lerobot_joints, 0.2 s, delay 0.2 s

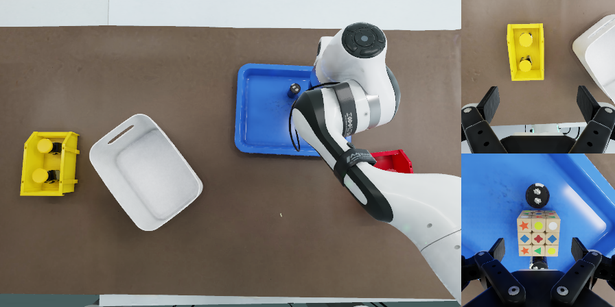R joints 11 30 3 -88 -3 119 -21, 668 -231 73, -1 -1 -100, 63 -77 0, 87. L joints -2 -8 3 -99 -2 93 7, 519 464 344, 0 -3 -100, -3 -100 3, 88. Camera 434 -12 868, 11 0 -99, 0 -100 0
{"right_j1.pos": 11.0, "right_j2.pos": 30.0, "right_j3.pos": 3.3, "right_j4.pos": -88.3, "right_j5.pos": -3.2, "right_j6.pos": 118.9, "right_j7.pos": -21.4, "right_grip.pos": 100, "left_j1.pos": -1.9, "left_j2.pos": -7.5, "left_j3.pos": 2.6, "left_j4.pos": -99.2, "left_j5.pos": -1.8, "left_j6.pos": 92.7, "left_j7.pos": 6.8, "left_grip.pos": 100}

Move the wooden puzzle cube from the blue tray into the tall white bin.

{"right_j1.pos": 11.0, "right_j2.pos": 32.0, "right_j3.pos": 3.2, "right_j4.pos": -90.1, "right_j5.pos": -3.4, "right_j6.pos": 123.4, "right_j7.pos": -21.1, "right_grip.pos": 100, "left_j1.pos": -1.9, "left_j2.pos": -7.5, "left_j3.pos": 2.6, "left_j4.pos": -99.2, "left_j5.pos": -1.8, "left_j6.pos": 92.7, "left_j7.pos": 6.8, "left_grip.pos": 100}
